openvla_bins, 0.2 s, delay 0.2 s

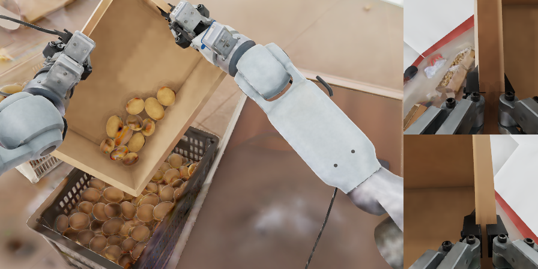R -89 -276 807, -67 -56 48, 58 -80 -12, 5. L -254 -208 794, 3 -66 75, 76 50 42, 6. Camera 926, 0 -66 -75

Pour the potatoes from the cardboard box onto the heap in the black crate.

132 135 127 157 125 132 0 130 132 133 157 126 134 0
